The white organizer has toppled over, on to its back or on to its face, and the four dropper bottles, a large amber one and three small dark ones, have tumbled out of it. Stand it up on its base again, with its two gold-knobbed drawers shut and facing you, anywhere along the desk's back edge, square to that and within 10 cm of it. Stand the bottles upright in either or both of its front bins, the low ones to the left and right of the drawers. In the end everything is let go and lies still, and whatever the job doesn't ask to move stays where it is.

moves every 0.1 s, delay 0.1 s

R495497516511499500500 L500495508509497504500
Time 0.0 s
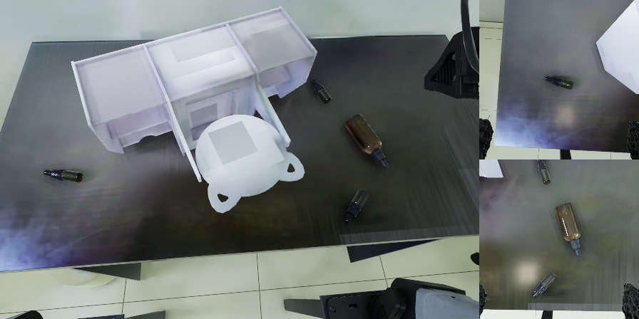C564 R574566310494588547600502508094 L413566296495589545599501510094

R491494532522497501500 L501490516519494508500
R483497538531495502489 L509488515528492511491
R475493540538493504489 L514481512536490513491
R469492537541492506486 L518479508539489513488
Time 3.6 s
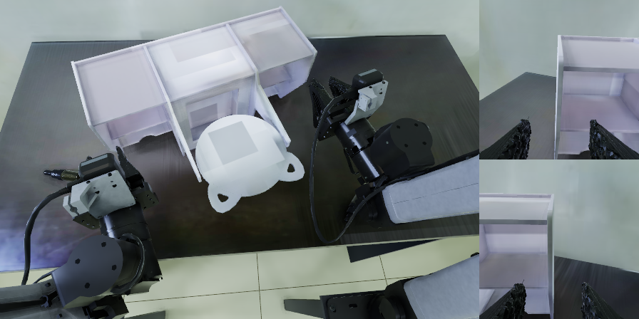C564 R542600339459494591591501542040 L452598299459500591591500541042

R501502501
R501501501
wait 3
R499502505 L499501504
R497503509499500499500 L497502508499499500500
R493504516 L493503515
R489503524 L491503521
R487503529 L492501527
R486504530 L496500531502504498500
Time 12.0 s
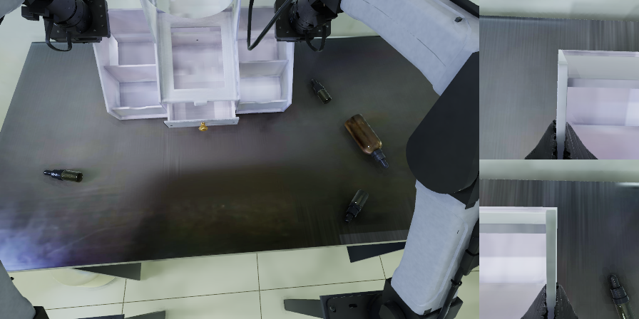C564 R531603376494581558600501508004 L433604370495584554600501508004

R501519516495501500500 L500517521
R501520516495501500500 L500518519
R501520515496501500500 L500518518
R501519513496501500500 L500517516
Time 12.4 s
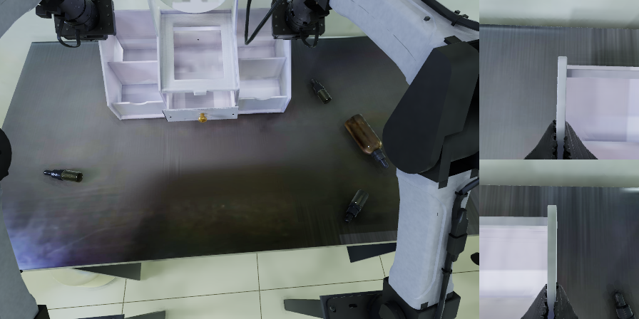C564 R530608382494582557600501508004 L433609376495584554600501508004

R501518512497501500500 L500517515499501500500
R501517510497501500500 L500515512
R501516509497501500500 L500514510
R501514508497501500500 L500513509
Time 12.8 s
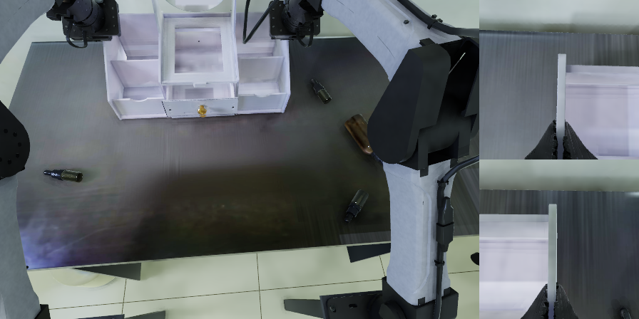C564 R530612387495583556600501508004 L432613381495584554600501508004

R501514507 L500512508
R502511505 L501510506
R502512505 L501510506
R502512504 L501510504
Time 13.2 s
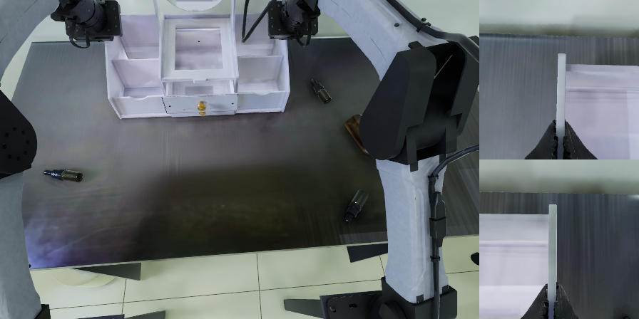C564 R530613388495583556600501508004 L432614382495584554600501508004

R502512503 L501510503
R502512501 L501510502
R502512501 L501510502
R502512501 L501510502
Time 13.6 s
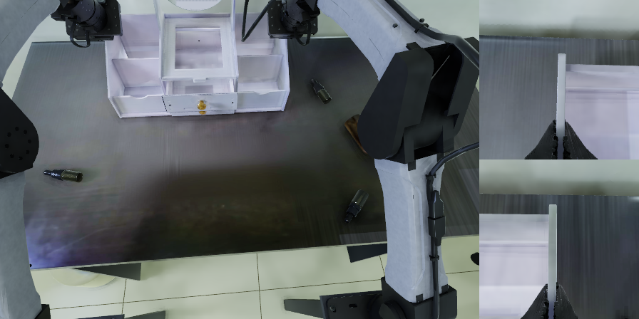C564 R530613389495583556600501508004 L432614383495584554600501508004

R502512500 L501510501
R502512499 L501510500
R502511499 L501510499
R502511499 L501510499
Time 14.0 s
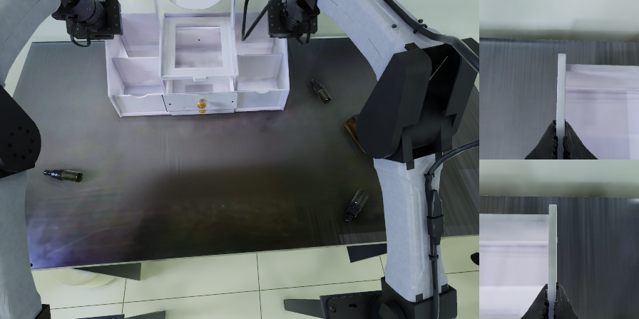C564 R530613389495582556600501507004 L432614384495583555600501508004

R502511498 L501510498
R502511498 L501509498
R502511498 L501509498
R502511498 L501509498
R502510498 L501509498
R502510498 L501509498
R502510498 L501509498
R502510498 L501509498
R502510498 L501509498
R502510498497500500532 L501509498498500500532
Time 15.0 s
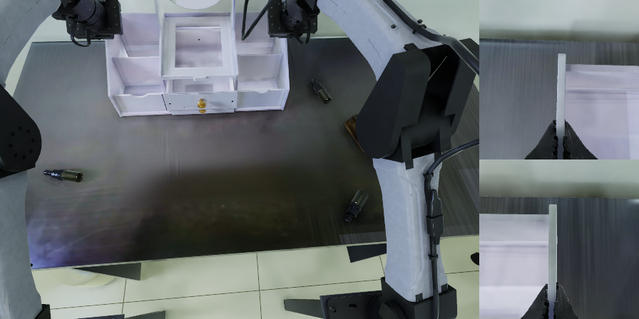C564 R530613390495582556600501508004 L432614384495583555600501508004

R502510498497500500532 L501509498498500500532
R501505498499500500518 L501504497499500500519
R498485498 L501486499
R495474499504499501500 L501475502505500500500
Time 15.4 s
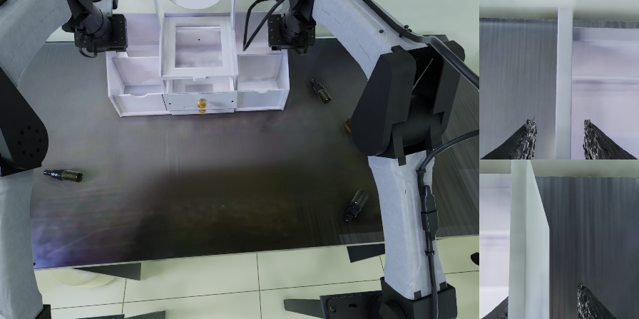C564 R532624389497586550600500506035 L432624382495587549600501507035

R494471501505499502500 L501474503506500500500
R496464494505499501500 L501466495505500500500
R498458487503500501500 L501458486503500500500
R499448477502499501500 L502444480505500499500
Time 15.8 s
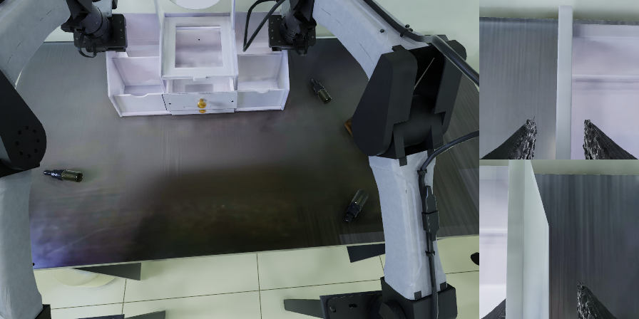C564 R532619388496585552600500506035 L432619382495586551600501507035

R499449469 L503438476505499499500
R505458456495493500500 L510444469507499497500
R510465446492488500500 L516452466510499495500
R524483442489482499505 L524469459512499492508
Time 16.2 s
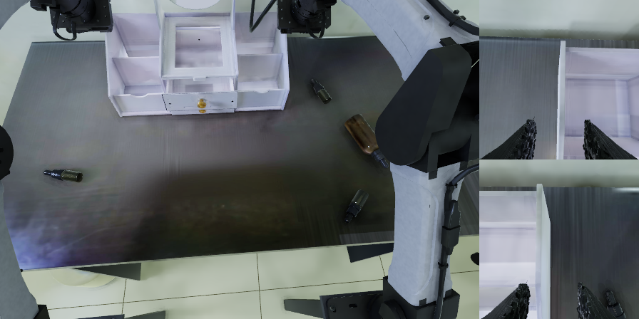C564 R533602378493585552600502509035 L432602372496582557600500507035

R535496442487478497505 L531474462516498490508
R548522461486478495506 L534478461518497489510
R551542478486478493500 L535476462520496488506
R542559495486479493500 L536476461523494486510
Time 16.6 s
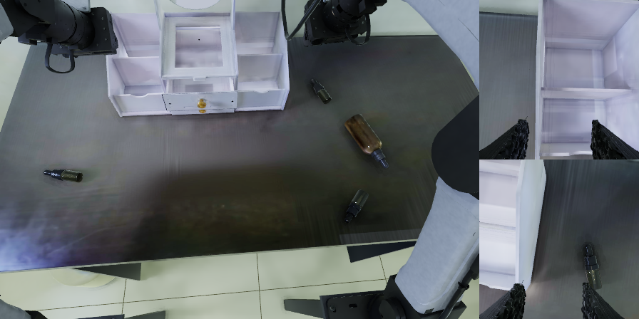C564 R548602366488590542597501525042 L442599354502577564599492506048

R533567504486481493500 L536476461526492484507
R522571509488484495500 L538483464528490482512
R516568510489487496500 L538489467530488481509
R509550508494491498500 L535498476529487480512
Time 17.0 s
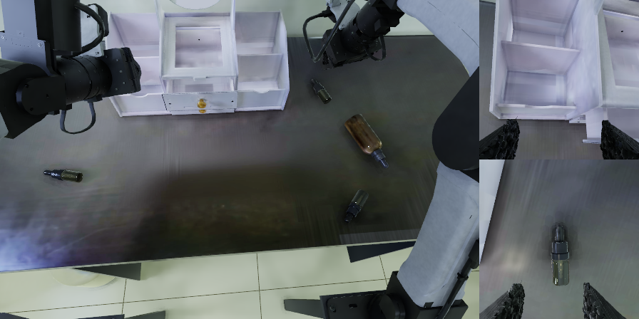C564 R558620366489595528593500537042 L456600336512562577597476504062

R505536508498494499500 L531504483529486479508
R501524506499496500500 L528506491527485478510
R500522502498497500500 L529506493526484478506
R500523499496497500500 L533509504523485478505
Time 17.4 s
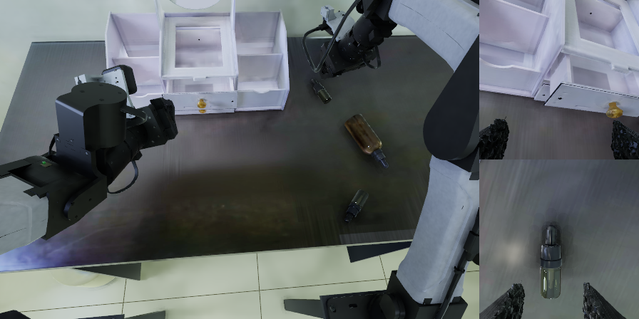C564 R559623368490595528592498539042 L469610326516545588592461503075

R501523498496497500500 L535518510518486479500
R500523498496497500500 L532522516514487481500
R500523498496498500500 L530521517512488483500
R500523498496498500500 L525517516509491487500
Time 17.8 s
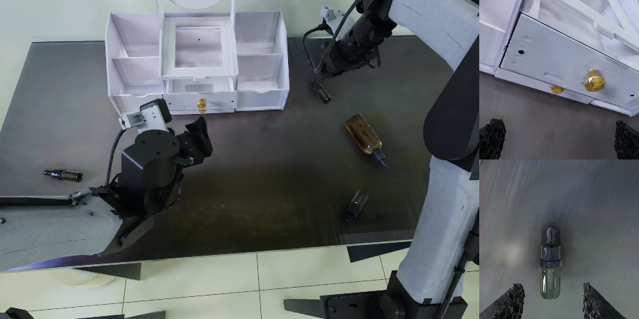C564 R559624368490595528592498540042 L481624327516537591587451504076

R500521498496498501500 L522512516506493490500
R501515498497499501500 L513500513506494492500
R501506500 L505496509505494494500
L500496506504494496500
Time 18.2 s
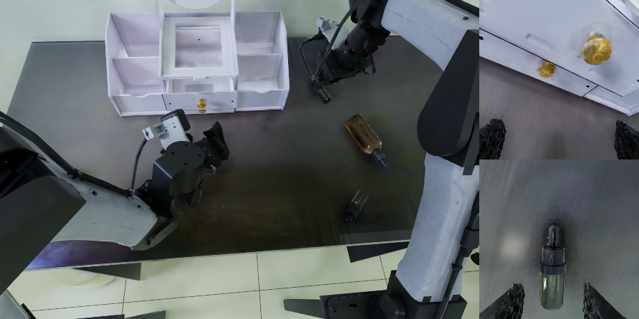C564 R559630367489596524591500541042 L487628329517533593584446504076

R500497501 L499498505502494497500
R500497501 L499500505502495497500
R500498500 L499501504501495498500
R500498500 L499501503501496498500
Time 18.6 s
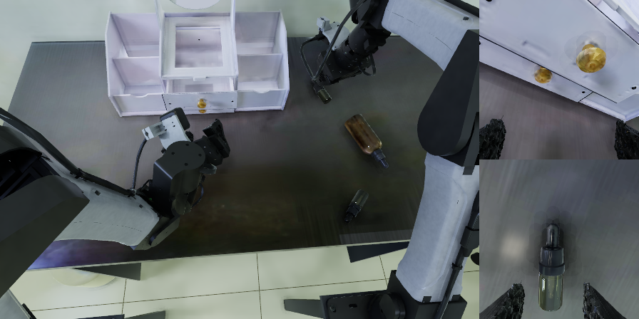C564 R559629367488596524591501541042 L487627330516531594583444505076

R500498500 L499500502501497499500
R500498500
R500498500
R500498500
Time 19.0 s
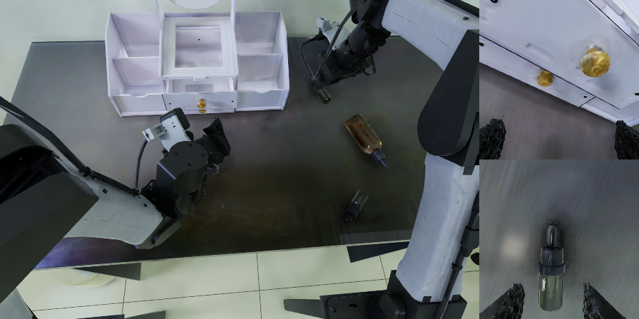C564 R559630367488596524591501541042 L487627331513530594582443507076

R500498500
R500498500
R501502499501501500500 L500500503
R502507498501502500500 L500500507
R502514498500503500500 L499500512
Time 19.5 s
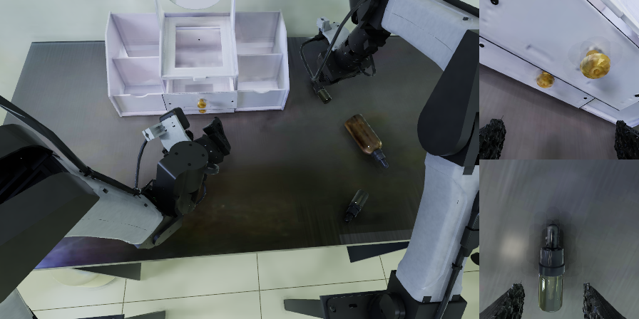C564 R559631367488597524591501541042 L487626331513530595581442507076

R501516501501504500500 L498501515
R501516505503504500500 L496503518
R501519505502503500500 L495505521498502502500
R501517505502503500500 L496507521497503503500
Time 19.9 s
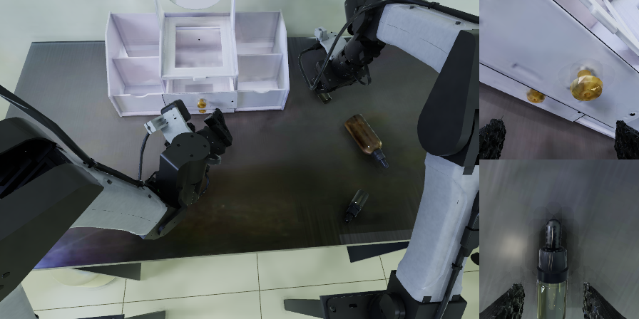C564 R559636366489596524591501540042 L487625337511527596580440507076

R500515506 L498508520496504503500
R500514503 L498510519496504504500
R500513501 L498510519496505504500
R500511500498502499500 L497510518496504505500
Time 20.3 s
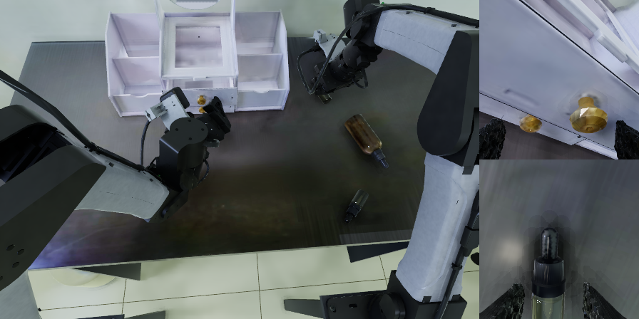C564 R559637368488596527592500540042 L487624343511526596579439507076

R500510499498502499500 L497510517496504505500
R500510498498502499500 L497510513496504505500
R501509499498502499500 L497510510496504504500
R501508499 L497510506496504504500
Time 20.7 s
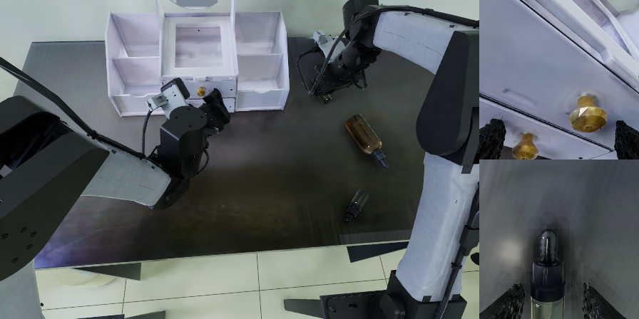C564 R559639368488596526592500540042 L486624348512526596579440507076

R501506499 L497510504496504504500
L497510503496504504500
L497509502496503504500
L497510502496503504500
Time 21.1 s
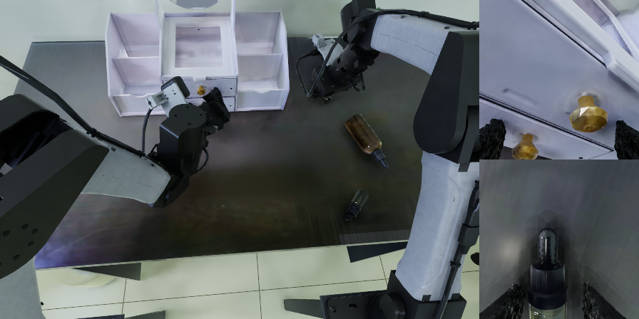C564 R559641367489596525592501539042 L486624348512527596579440507076

L497509502496503504500
L497508501496503504500
L498506501497502503500
L499504500
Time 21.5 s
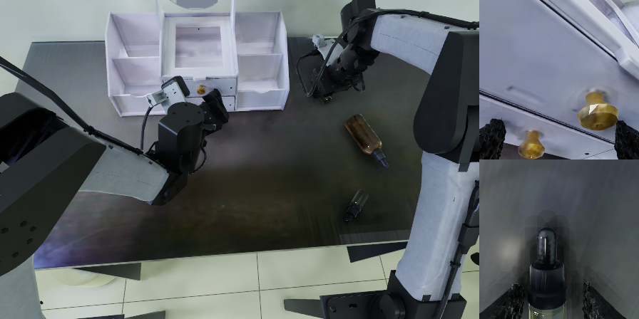C564 R559641367489596525592501538042 L486626349514530594582442506076

hold
hold
hold
hold
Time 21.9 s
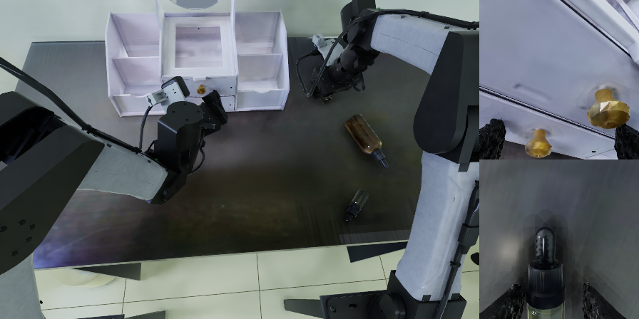C564 R560641367489596525592500538042 L486627349514531594582443507076

hold
R499498501500500500460
R499498501500500500460
R500498501500500500477
R500498501500500500478
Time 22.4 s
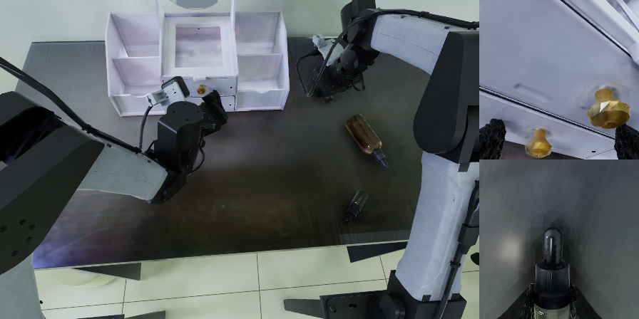C564 R560641367489596525592500538023 L486627349514531594582443507076

R500499500500500500478
R499490497499500500490 L497500488499499501500
R500481493497500500490 L494501476497498502500
R496467488499499500490 L482507458488498505500
R493457483502498500490 L472506446481498507500
R486458465503497501490 L463499450475496506495
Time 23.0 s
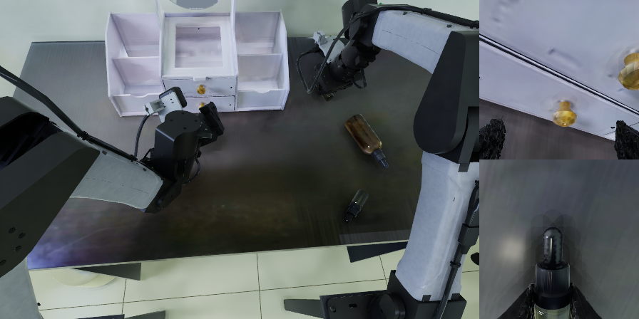C564 R559638367489596524592500538023 L481631340512542590585449512076

R478460449504495501490 L456502456471494505495
R472468436503493501490 L452510460466493504493
R470476436504493501490 L447518460463492503500
R469483438504493501490 L450515459462491500494
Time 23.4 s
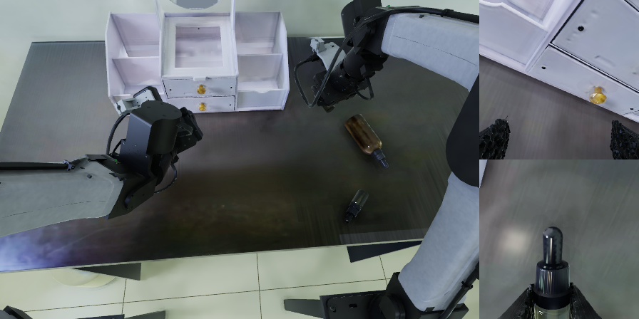C564 R552630347488597522590501544023 L468628331505563578586458529069

R469485440504493501490 L455507459463491497500
R464486444504491501490 L456501458462490493494
R461488446504490501490 L455499456461488490500
R455490449504487502490 L454498455461487487493
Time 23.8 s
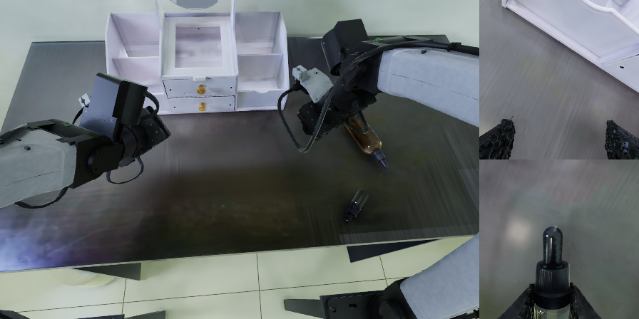C564 R541628327486597520584501554023 L453628326501584554580467550062

R452493451504486502490 L456496453461486485495
R448495456503484502490 L458497453462485482493
R446497459503483502490 L461499454461484480495
R443499463503482502490 L463503453461484477494
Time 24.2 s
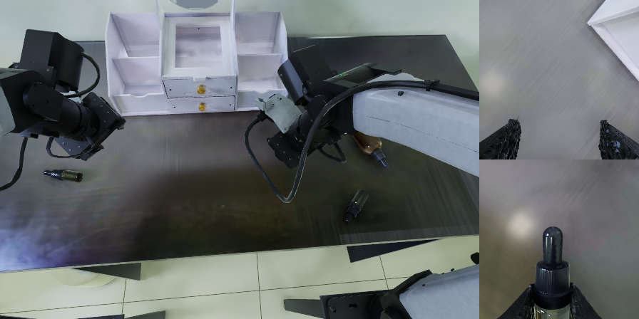C564 R523628312482597517571501570023 L436624321507595529564473572053

R443500464503481502490 L466501453462484475500
R442502468503481503490 L469498453465485473494
R441504473503482503490 L471494455467484471495
R449512483503486503490 L473494458471484470494
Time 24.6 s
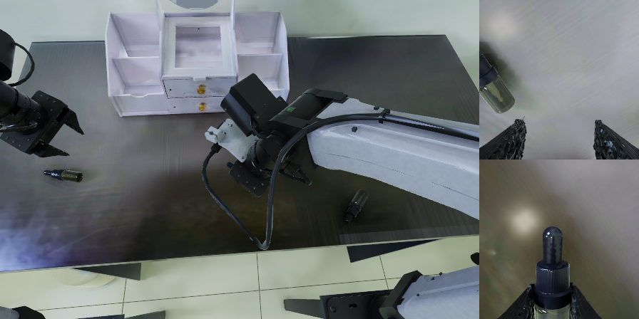C564 R504629299478597513553501585023 L418625316524597506541484590046

R457517490503489504490 L474492462473483469500
R475519497503494504490 L478496467478485472495
R486518500502497503490 L481499473483487475500
R493515501502499502490 L494506477487492482500
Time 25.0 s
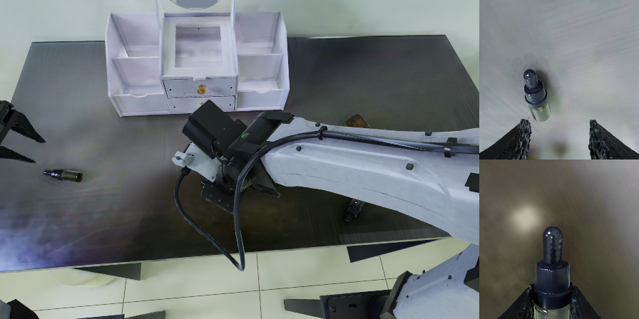C564 R494635297475596512545500589023 L403627312544590497521493598040

R499516497 L502511482490496487500
R503516494499499499490 L512506484492499490500
R505514493 L514500485492500491500
R503510494 L515496486493500492500
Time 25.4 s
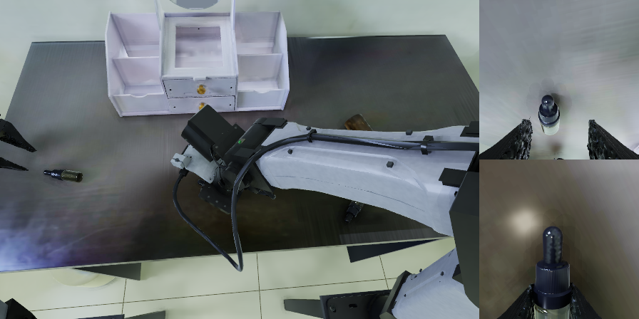C564 R494638297475596512545500589023 L400631311549587496517495598040

R503508494 L515495486493500493500
R502507495 L515495486493500493500
R503507495 L515495486493500493500
R503507494 L515495486493500493500
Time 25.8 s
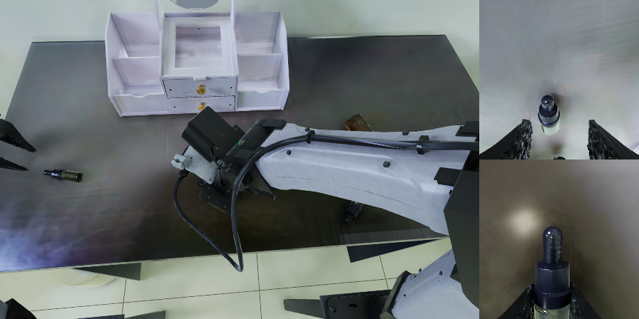C564 R494639297474596513545500589023 L400631311549587496517495598040

R503506495 L514496485493500493500
R501503497 L512496486493500494500
L510498488494500495500
L507499491496500497500
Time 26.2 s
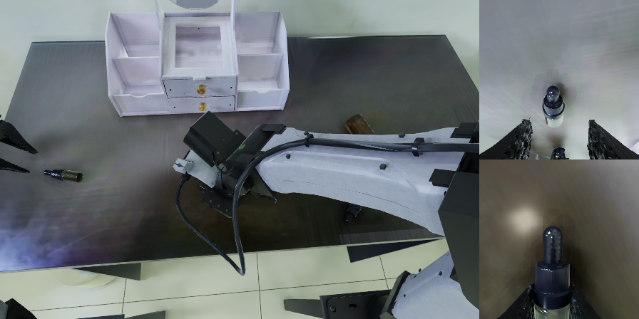C564 R495640296475596512544500590023 L402630308553585493516498599040

L504500494498500498500
L501500498
hold
hold
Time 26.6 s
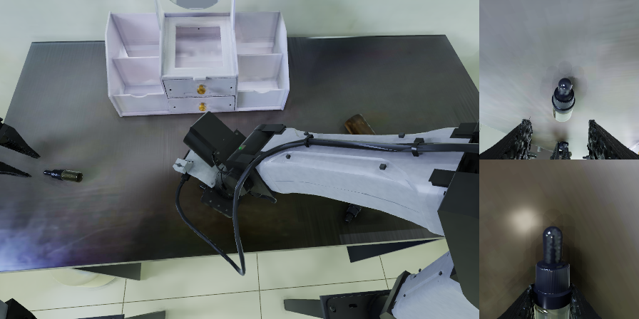C564 R495640296475596512544500590023 L404630307555583491516500599040

L499500502
L499500502
L499500501
L498500501
L499500501
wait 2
R500500499500500500524
R500500499499500499524
R500500499499500499520
hold
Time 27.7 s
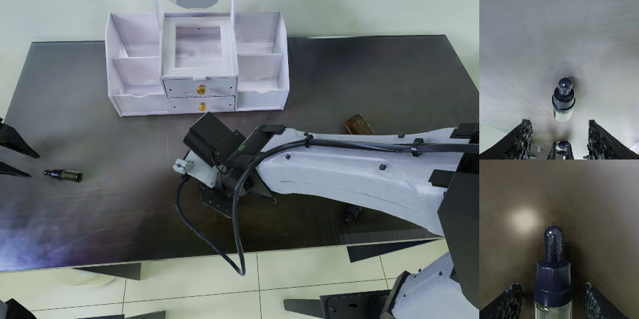C564 R495640296475596512544500590045 L404630307555583491516500599040

hold
hold
R506490495498499497500
R512481490496499494500
R519466489495493492500
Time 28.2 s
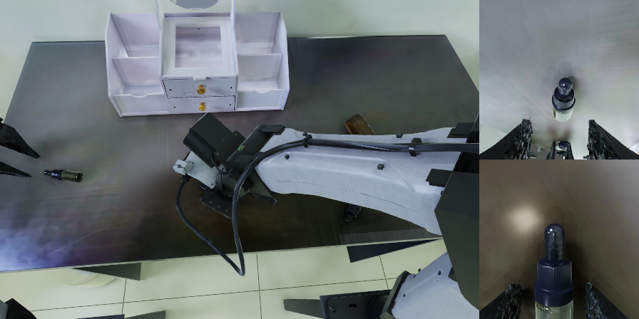C564 R496641295478597510544501590045 L403630307555583491516500599040

R523452490496487491500
R535454492497477489500
R546464492497470486500
R558477493498467482500
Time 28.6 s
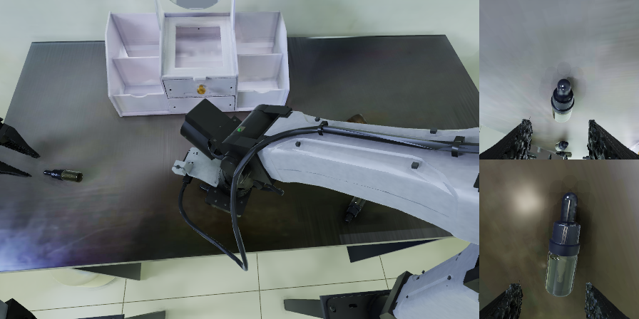C564 R502631292486599503529501596045 L403630307555583491516500599040

R563484493498466479500
R563483495501465478500
R564483495503464478500
R566485494505464477500
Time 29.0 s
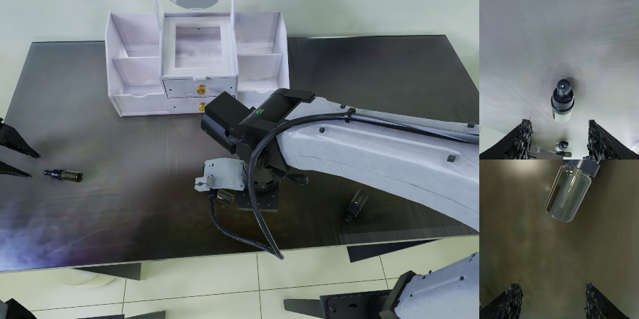C564 R516629291504600501497499600045 L403630307555583491516500599040

R569487493505464475500
R568488494507465475500
R567487495508465475500
R566487494510466476496
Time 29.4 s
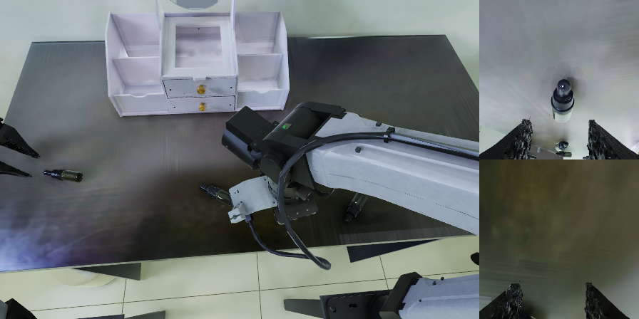C564 R533627289522597512464497593045 L403630307555583491516500599040

R564486494511465476500
R561487494512466478500
R555487496513467480500
R544493498513471485500
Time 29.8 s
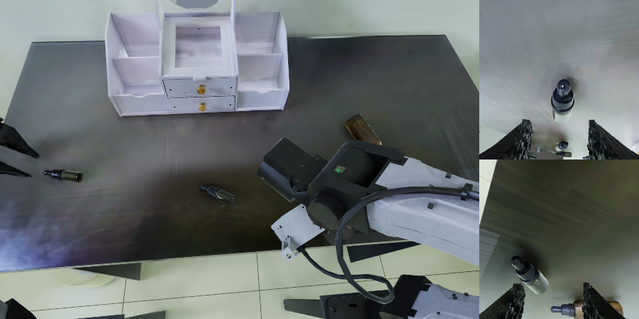C564 R551625284533590529437498578042 L403630307555583491516500599040

R535498500513475489500
R525507500508483492500
R517513499505490493500
R510509502503495495500
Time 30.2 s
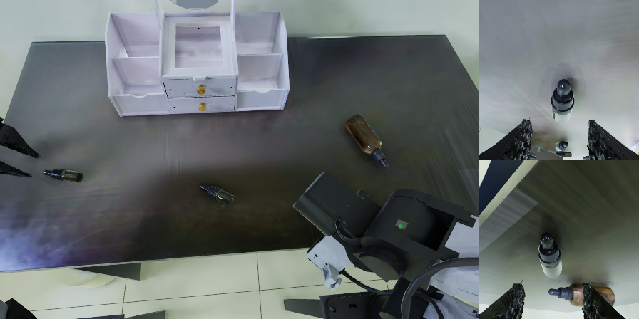C564 R559628282533585541424498564042 L403630307555583491516500599040

R506504503503497497500
R504499504503498498500
R505499504503498498500
R505499503503499497500
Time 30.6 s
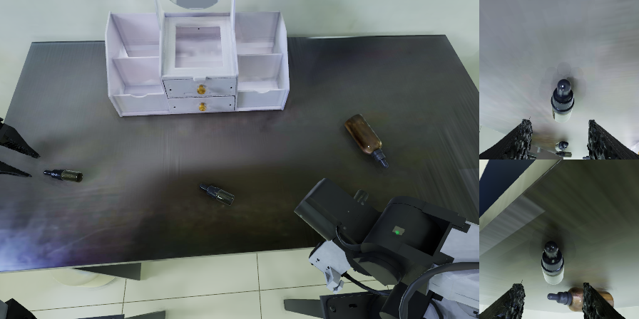C564 R559629282532585542422499563042 L403630307555583491516500599040

R506499503503499497500
R505498502503499498500
R504498502
R502498501
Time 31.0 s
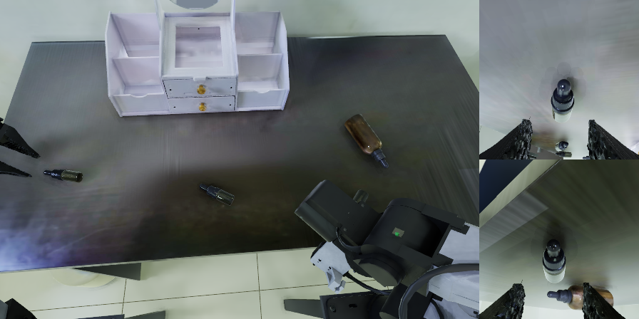C564 R561629282534583544421499562042 L403630307555583491516500599040

hold
hold
hold
hold
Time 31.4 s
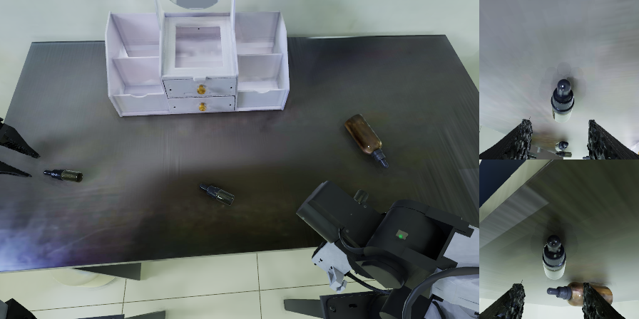C564 R561629282534583545421499562042 L403630307555583491516500599040

R500505500 L500504501
R500509501 L501508502
R501516503 L502515502500499500500
R501521505 L503522502
R502523506 L504525502
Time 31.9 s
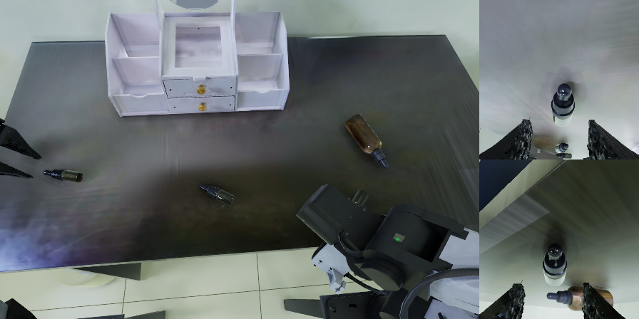C564 R562632283533583545421498561042 L404632306555583492516499599040

R500522507 L505526503
R498517507 L505523504
R496513507 L505521504
R496507506 L503517504
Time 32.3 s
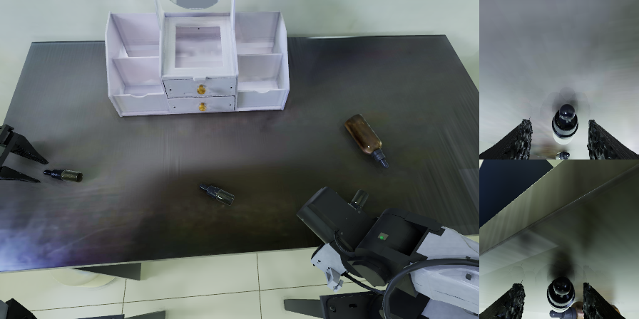C564 R563638284535583545421500561042 L404637307553584493517498599040

R497504504 L503515502498498499500
R498503501 L504513501497498498500
R499503500 L504512500496499498500
R500503499 L504511500497499498500
